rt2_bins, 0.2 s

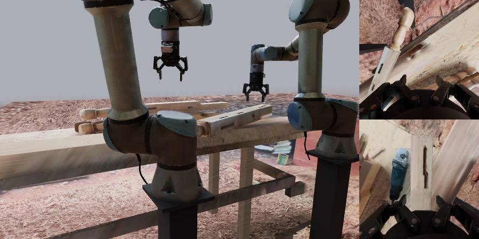R 521 -397 168, -2 1 -100, -90 -43 1, 88. L 424 190 313, 22 -10 -97, 58 82 4, 87. Camera -649 688 371, 88 -44 -20, -45 -89 0

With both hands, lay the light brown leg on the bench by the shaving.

0 128 128 128 128 128 128 0 113 89 102 134 138 103 1
